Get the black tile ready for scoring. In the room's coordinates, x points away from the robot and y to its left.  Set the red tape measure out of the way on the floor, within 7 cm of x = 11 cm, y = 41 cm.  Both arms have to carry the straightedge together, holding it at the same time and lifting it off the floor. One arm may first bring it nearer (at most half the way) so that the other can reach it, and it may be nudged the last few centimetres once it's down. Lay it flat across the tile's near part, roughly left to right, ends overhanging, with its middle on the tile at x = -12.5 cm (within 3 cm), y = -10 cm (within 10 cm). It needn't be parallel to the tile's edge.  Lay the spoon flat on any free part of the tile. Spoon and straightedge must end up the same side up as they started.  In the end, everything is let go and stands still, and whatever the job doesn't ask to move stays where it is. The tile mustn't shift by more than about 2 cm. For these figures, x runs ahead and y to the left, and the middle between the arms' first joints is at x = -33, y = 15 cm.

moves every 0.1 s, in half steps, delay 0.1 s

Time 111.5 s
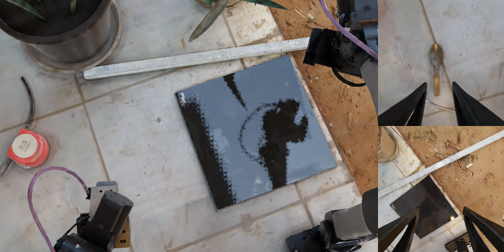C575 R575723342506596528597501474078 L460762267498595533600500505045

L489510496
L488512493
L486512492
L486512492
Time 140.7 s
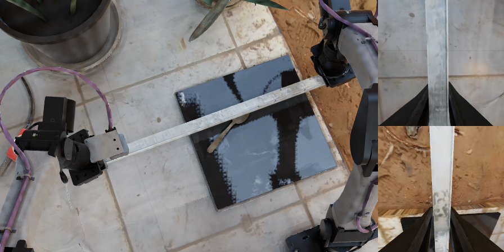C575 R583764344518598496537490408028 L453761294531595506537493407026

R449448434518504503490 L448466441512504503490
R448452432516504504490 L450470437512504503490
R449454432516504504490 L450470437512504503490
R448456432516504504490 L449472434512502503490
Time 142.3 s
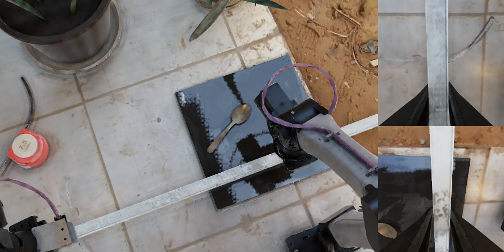C575 R561767301520598500536493407028 L430768253533594509536496407026

R485510494510504508490 L486512499505502504490
R486510497508504507490 L487510499504502506490
R488510497506504507490 L489510500
R487508499506502507490 L490510498
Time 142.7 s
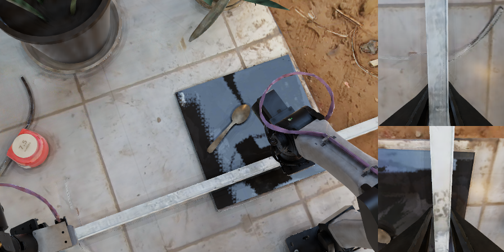C575 R560770301519598501536494407028 L429772253533594510536498407026

R488506497506504507490 L490508498
R489504496506504507490 L490506498
R489504496506504507490 L490506498
R489500496504504506490 L490502498
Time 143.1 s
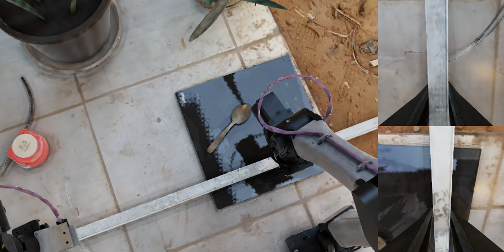C575 R560773301519598502536495407028 L429774253532594511536498407026

R489494496505504504490 L490498498
R489492496504504506490 L490494498
R489492496504504506490 L490494498
R489492496504504506490 L490494498
R489492496504504506490 L491494496
R489492496504504506490 L491494496
R489492496504504506490 L491494496
R489492496504504506527 L490494498501502503530
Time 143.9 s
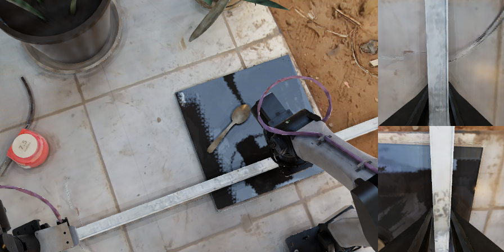C575 R560773301519598502536495407028 L429775253532594511536499407026

R490494498502502505527 L493494497499500502530
R493494501502502505523 L494494498499500502525
L494494498
L494494500
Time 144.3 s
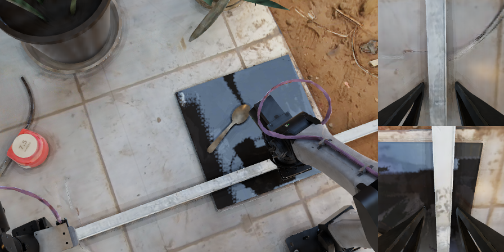C575 R559773301518598504534498406054 L429775253532594511535499406054

L494494500
R497484497 L492482499
R497472497 L490468498
R495436496 L484432496
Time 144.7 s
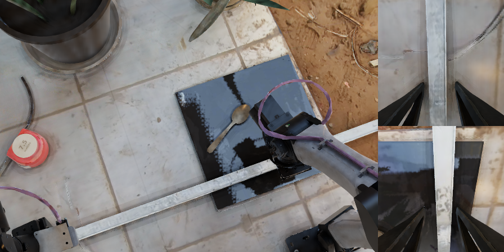C575 R558772301517599505534499406054 L429775253532594511535498406054

R493406497 L478396496
R493392495 L475376497
R500396485493498495500 L482378486
R508426475488498493500 L495408474494502498500
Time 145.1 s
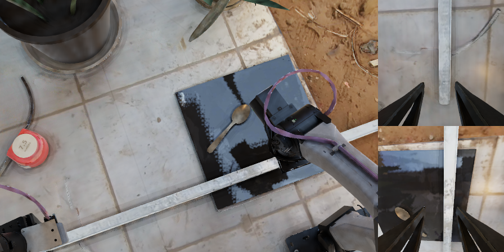C575 R555758303513599509534504406054 L424762255530594514536503407054

R511450472487500490500 L502432468491502496500
R514474475488500493500 L505456472493502497500
R509484482491500494500 L504468480
R506490490494500498500 L501474487
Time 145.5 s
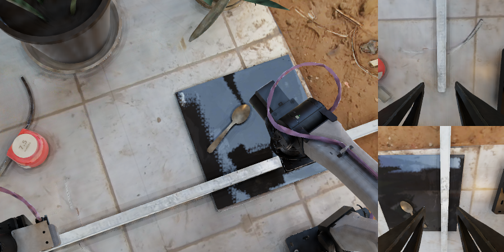C575 R556751301516599505534499406054 L424755252532594510536498407054

R502490494 L499474493
R501490496 L497474497
R501490498 L497474497
R501490498 L496474499
